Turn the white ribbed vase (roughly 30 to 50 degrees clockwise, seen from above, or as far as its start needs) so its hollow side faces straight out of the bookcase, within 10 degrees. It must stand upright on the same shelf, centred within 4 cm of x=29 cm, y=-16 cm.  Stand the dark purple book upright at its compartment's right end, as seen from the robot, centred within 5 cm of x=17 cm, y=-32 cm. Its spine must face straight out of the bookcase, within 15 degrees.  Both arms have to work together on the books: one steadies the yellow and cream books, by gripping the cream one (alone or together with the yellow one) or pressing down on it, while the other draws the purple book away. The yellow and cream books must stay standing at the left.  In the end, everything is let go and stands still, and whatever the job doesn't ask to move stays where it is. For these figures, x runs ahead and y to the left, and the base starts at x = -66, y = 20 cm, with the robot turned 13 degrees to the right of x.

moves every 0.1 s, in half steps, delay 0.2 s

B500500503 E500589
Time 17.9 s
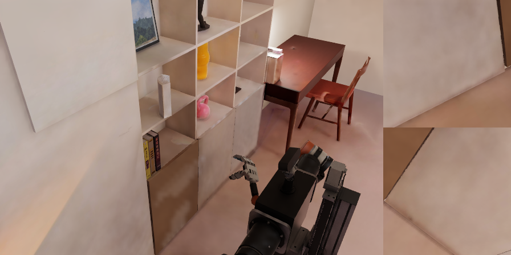C534 R576910705435571527458495409142e660881645 L470938498412539527531505595144e533887438 E500521

E500590
E500544
L500500500500500500505 E500508
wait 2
R500486500e500486500 L500484500e500486500
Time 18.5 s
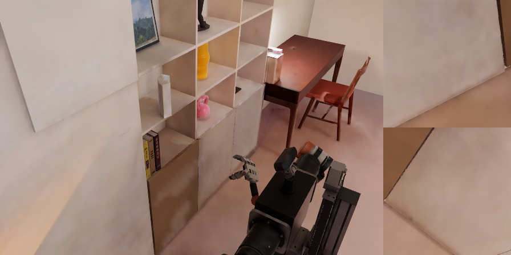C534 R576910705435571527458495409141e660880645 L470938498412539527531505595143e533886438 E500535

R500472500e500472500 L500472500e500472500
R500464500e500464500 L500466500e500464500
R500464500e500464500 L500464500e500464500
R500464500e500466500 L500464500e500466500
R500466500e500466500 L500466500e500466500
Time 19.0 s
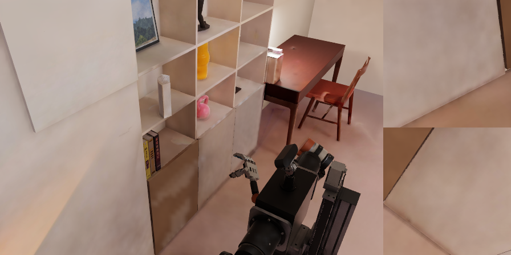C534 R576904705435571527458495409141e660875645 L470932498412539527531505595143e533881438 E500535

R500466500e500464500 L500466500e500464500
R500464500e500464500 L500464500e500464500
R500464500e500466500 L500464500e500466500
R500466500e500466500 L500464500e500466500
R500466500e500464500 L500466500e500464500
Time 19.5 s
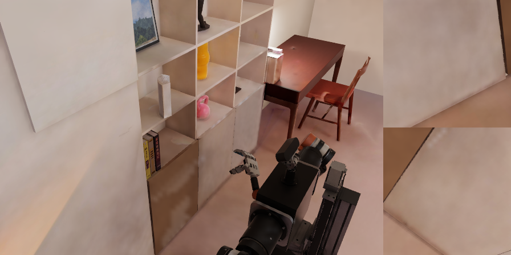C534 R576895705435571527458495409141e660867645 L470924498412539527531505595143e533873438 E500535

R500464500e500464500 L500466500e500464500
R500464500e500464500 L500464500e500464500
R500466500e500466500 L500464500e500466500
R500464500e500466500 L500464500e500466500
R500464500e500464500 L500466500e500464500
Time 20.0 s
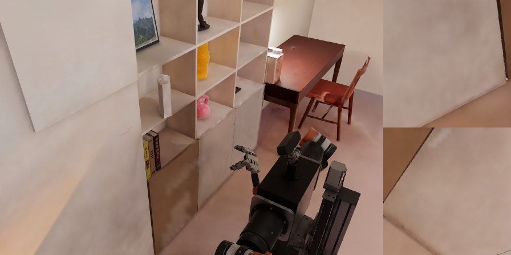C534 R576887705435571527458495409141e660858645 L470915498412539527531505595143e533864438 E500535

R500466500e500464500 L500466500e500464500
R500466500e500466500 L500464500e500466500
R500464500e500466500 L500464500e500466500
R501464502e500464500 L500466500e500464500
R501464502e500464500 L500466500e500464500
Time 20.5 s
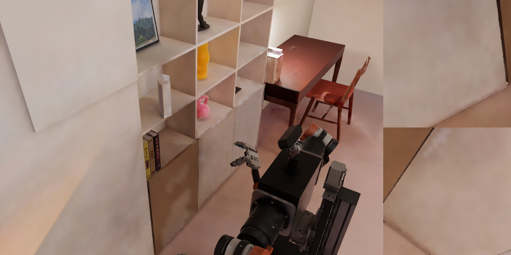C534 R576878705435571527458495409141e660849645 L470906498412539527531505595143e533855438 E500535

R500464500e500466500 L500464500e500466500
R500466500e500466500 L500464500e500466500
R500466500e500464500 L500466500e500466500
R500464500e500464500 L500466500e500464500
R500464500e500464500 L500464500e500464500
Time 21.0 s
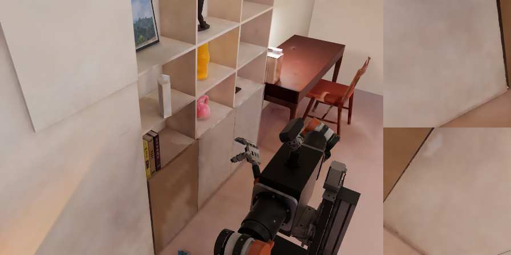C534 R576869705435571527458495409141e660840645 L470897499412539527531505595143e533847438 E500535

R500466500e500464500 L500464500e500466500
R500466500e500466500 L500464500e500466500
R500464500e500466500 L500466500e500466500
R500464500e500464500 L500466500e500464500
R500466500e500464500 L500464500e500464500
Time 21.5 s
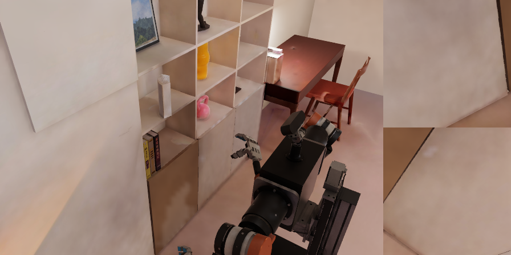C534 R576861705435571527458495409141e660832645 L470889499412539527531505595143e533838438 E500535

R500466500e500464500 L500464500e500464500
R500464500e500466500 L500466500e500466500
R500464500e500466500 L500466500e500466500
R501466502e500464500 L500464500e500464500
R500464500e500464500 L500464500e500464500
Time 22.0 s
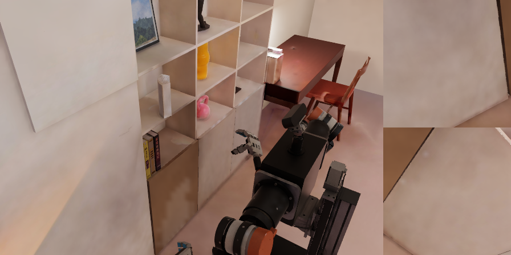C534 R576852705435571527458495409141e660823645 L470880498412539527531505595143e533829438 E500535

R500466500e500468500 L500468500e500468500
R500482500e500482500 L500482500e500482500
R500496500e500494500 L500494500e500494500
Re500500500 Le500500500
Re500500500 Le500500500
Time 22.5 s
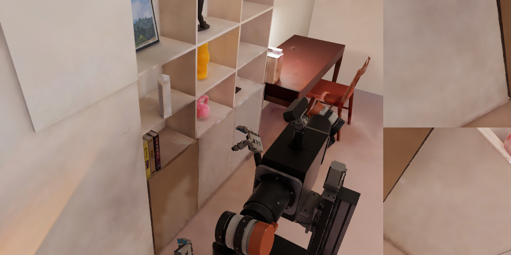C534 R576845705435571527458495409141e660816645 L470873498412539527531505595143e533822438 E500535

Re501500502 Le500500500
hold
hold
hold
hold
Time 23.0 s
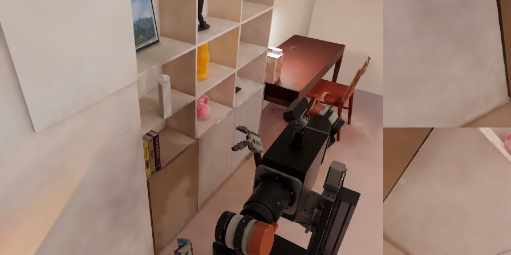C534 R576845705435571527458495409141e660816645 L470873498412539527531505595143e533822438 E500535

R495498496498498501500 L503502508497506502500
R490498490498494504500 L506506515492512506500
R481498479497488507500 L510512525485520513500
R475498471496484508500 L513516533481530518500
R470496463492480510500 L513518537474540525500
R464496454491476511500 L513522540468546531500
R463494445490474514500 L510522537466550535500
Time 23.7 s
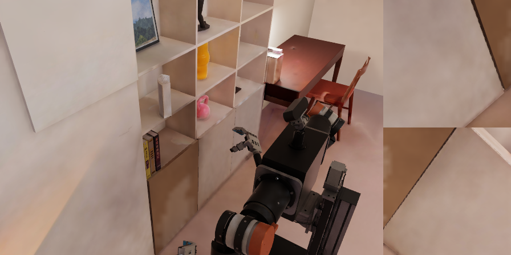C534 R571844699428567517468490406141e662816646 L472877505414534539548523585144e530821439 E500535

R462494441490472514500 L503518529467550540500
R467494440489472512500 L496512522469550543500
R470492438489472512500 L491508516471552546500
R474490438489474512500 L484502516472550548500
R476490436488474511500 L480496516474550547500
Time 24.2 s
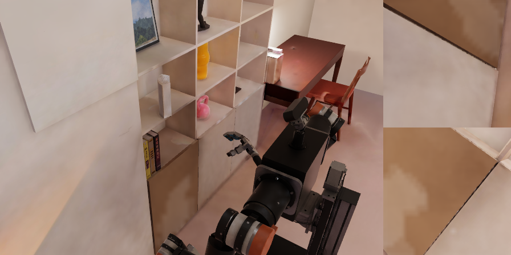C534 R560842683419557490497477403141e666816648 L473882512430520569562566543144e523818442 E500535

R479488434488474511500 L480488521477552547500
R484488434486474512500 L476480521478550549500
R488488433485474510500 L480474528479552551500
R492486431487476509500 L479468533482552551500
R494484431487476509500 L485462539483550550500
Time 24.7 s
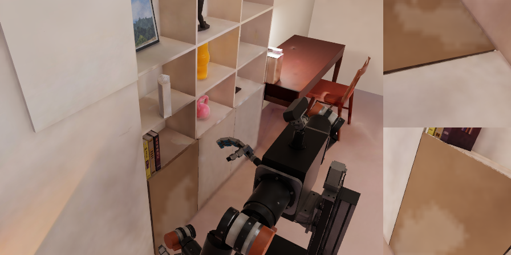C534 R554839665419544462525466409141e670816650 L467879518464514592531595498144e519816441 E500535

R497484432487476509500 L489454544483550550500
R500484432487476509500 L497448548483552550500e472484495
R502484431486476507500 L502446552484552552500e471482496
R507484432487476506500 L512440557486550553500
R510482433487476506500 L522438560487550552500
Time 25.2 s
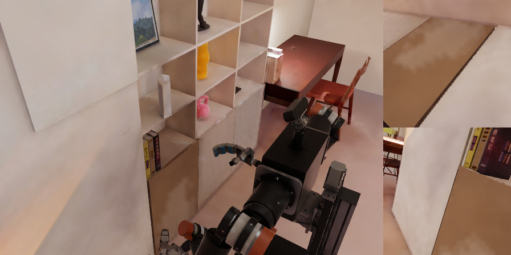C534 R553834645427530438548458423141e673815652 L464867530505522597475595480144e514813439 E500535

R513482433485476506500 L531434563488550554500
R515482434485478506500 L540430562489548556500
R517480435486478505500 L552428562491546554500
R518480434485476503500 L559426562494544555500e475482512
R522480439485478503500 L568426558497542556500e476482514
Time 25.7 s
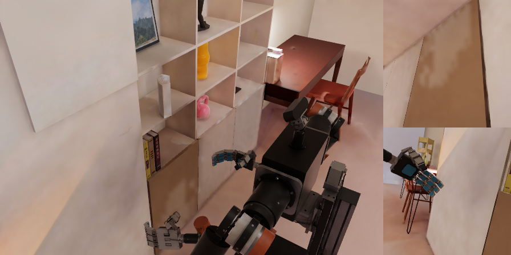C534 R557828625444514418568452445141e676814655 L474847549533547582420560498144e508809439 E500535

R522480444488480503500 L575426553497540556500
R517486454489484502500 L580428547499538556500
R514488464491488501500 L586428541501536555500
R511492473494492502500 L590430533504532553500
R508494483496494501500 L591430527508530550500
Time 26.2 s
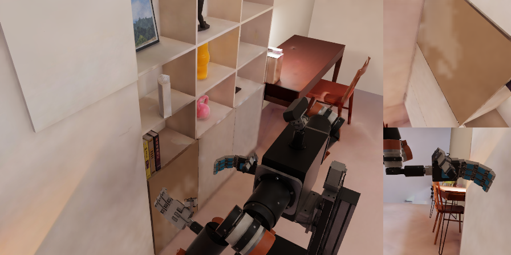C534 R561824611459503409577448463141e677813657 L493828561531565569405516528144e504806442 E500535

R504498492 L596432520510528551500
L598432513512526550500e481484522
L594438506513524547500e480482523
L592438503515524543500
L575450500512518535500
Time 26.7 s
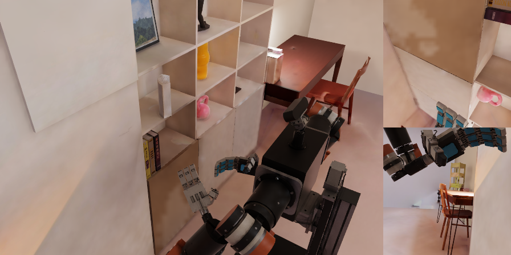C534 R563822608462500407579448467141e678813657 L521808567514571569423463553144e500803447 E500535

L559460498512512528500
L542474498508508519500
L528484498505506511500
L513492498503504505500
hold
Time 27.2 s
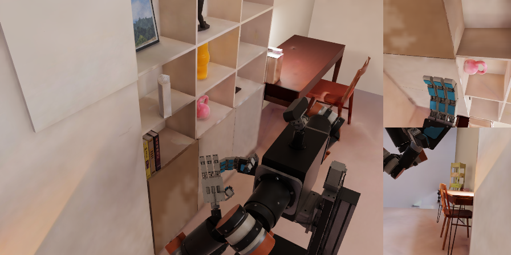C534 R563823608462500407579448468141e678813657 L536799567505567574440443556144e498801450 E500535

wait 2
B505500501
B510501501
B514501501
B518501501
B520502501
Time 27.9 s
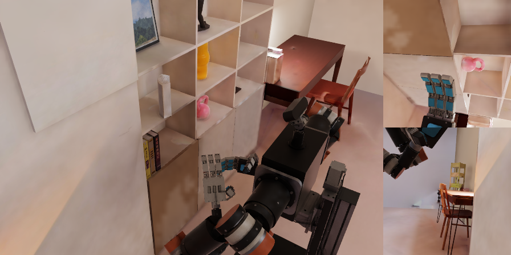C534 R562823609462500407579448468141e677813658 L536798567505566575442441556144e498801451 E500535

B520502502
B520502502
B520502502
B520502502
B520503502
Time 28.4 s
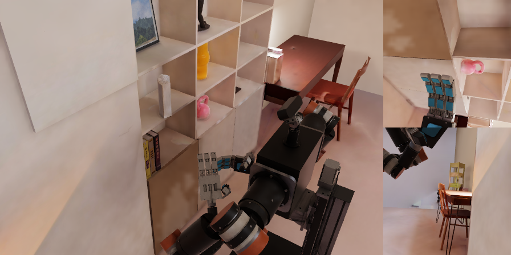C534 R557823612462500407579448468141e672813661 L531798570505566575442441556144e493801454 E500535

B521503502
B521503502
B521503502
B521502502
B520502502
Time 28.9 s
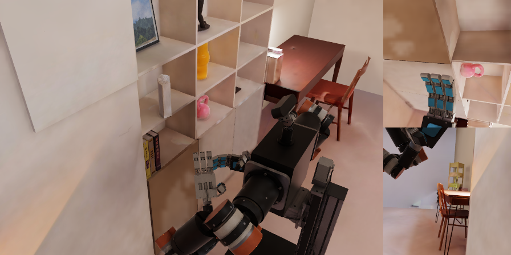C534 R551823615463500407579448468141e665813665 L525798573505566575441441556144e487801457 E500535

B520502502
B520503502
B520503502
B520503502
B520503502
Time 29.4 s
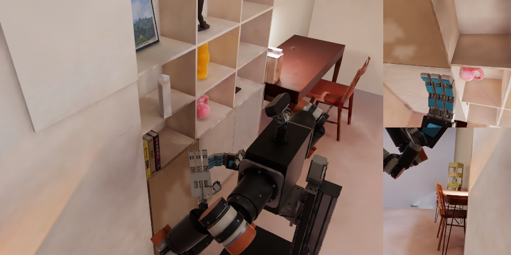C534 R546823617463500407579448468141e660813668 L520798576505566575441441556144e483801459 E500535

B520503502
B520502502
B521502502
B521502502
B521503502
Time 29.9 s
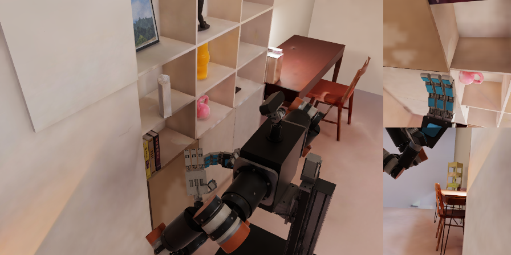C534 R540823620463500407579448469141e654813671 L515798579504566575441441555144e478801462 E500535

B521503502
B520503501
B520503501
B520502502
B520502502
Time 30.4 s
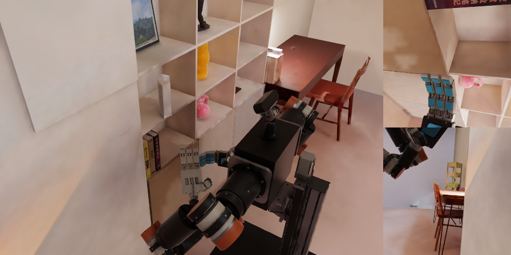C534 R534823623464500407579448469141e648813674 L509798581504566575441441555144e473801464 E500535

B520502502
B520503502
B520503502
B520503502
B521503502
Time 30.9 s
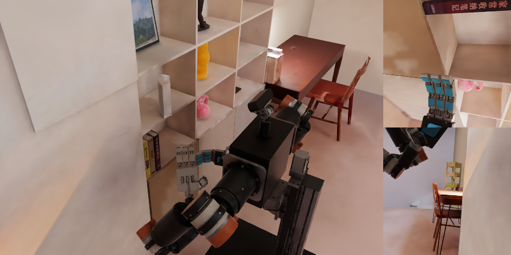C534 R529823626464500407580448469141e643813677 L504798584504566575441441555144e468801467 E500535

B521502502
B521502502
B521502502
B520503502
B520503502
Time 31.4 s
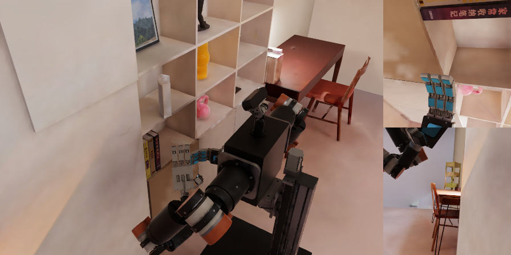C534 R523823629465500407580448470141e637813681 L498798587503566575440441555144e462801470 E500535

B520503502
B520503502
B520502501
B520502502
B520502502
